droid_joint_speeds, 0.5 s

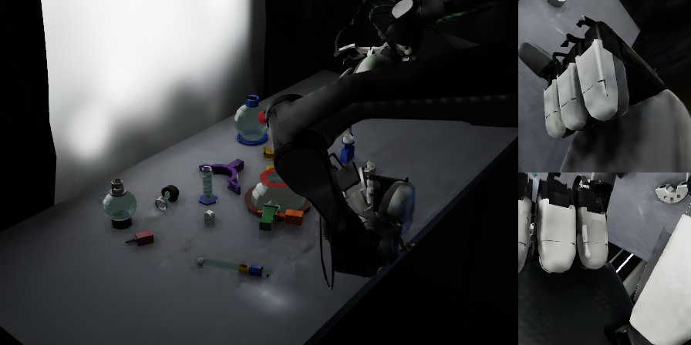R joints -31 -59 84 -102 69 -44, 453 -165 116, 17 1 -99, 33 -94 5, 57, tips 42 115 70, 45 33 77, 27 74 5, 40 74 -9, 51 73 -27. L joints 72 -81 59 30 -57 159, 300 32 47, 65 -24 -72, -25 -96 9, 21, tips 36 -97 68, 35 -49 69, 12 -75 5, 24 -76 -10, 38 -77 -26. Camera -248 942 737, 56 -66 -51, -76 -65 0

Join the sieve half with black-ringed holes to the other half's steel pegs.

[-0.44, -0.05, -0.11, 0.24, -0.08, -0.40, 0.35, 0.000, 0.000, 0.000, 0.000, 0.000, 0.000, 0.000, 0.000, 0.000, 0.000, 0.000, 0.000, 0.000, 0.000, 0.000, 0.00, 0.00, 0.00, 0.00, 0.00, 0.00, 0.72, 0.000, 0.000, 0.000, 0.000, 0.000, 0.000, 0.000, 0.000, 0.000, 0.000, 0.000, 0.000, 0.000, 0.000, 0.000]
